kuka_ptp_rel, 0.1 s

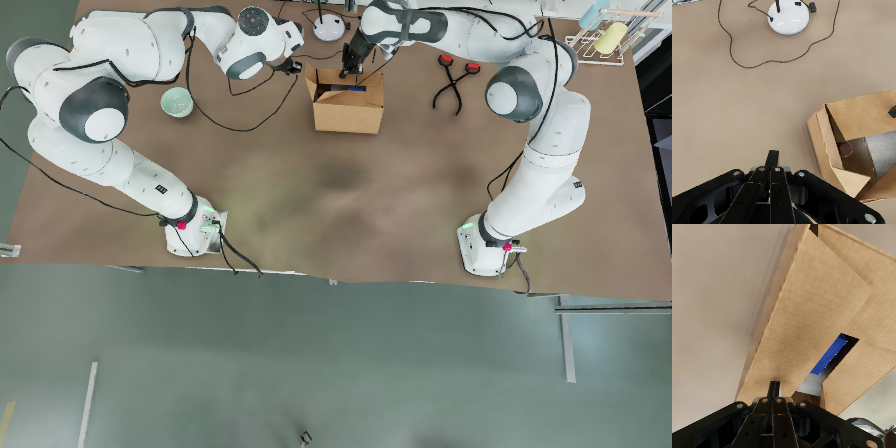R joints 25 32 18 -93 23 128 94, 488 10 192, -20 43 -88, -92 -40 1, 0. L joints -28 -5 -11 -138 19 151 -41, 458 195 233, 37 -8 -93, -21 -98 0, 0. Camera -317 -10 1201, 26 1 -97, 6 -100 1

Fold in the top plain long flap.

R: PTP_REL {A1 -0.33, A2 -0.91, A3 -0.06, A4 0.09, A5 0.04, A6 -1.04, A7 0.11}
R: GRIP(40.0)
L: GRIP(0.0)
